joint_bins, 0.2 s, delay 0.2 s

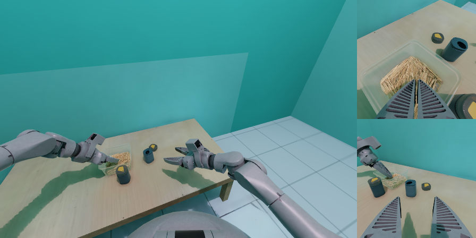R joints -44 -25 -26 -106 15 -32 26, 567 69 120, 55 72 -42, 79 -61 0, 83. L joints 12 72 54 -80 -59 36 -29, 591 387 52, 47 -34 -81, -46 -88 10, 5. Base. Camera 35 27 685, 84 1 -54, 0 -100 -1

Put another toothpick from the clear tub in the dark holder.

128 128 128 128 128 128 128 176 128 128 128 128 128 128 128 13 128 128 128
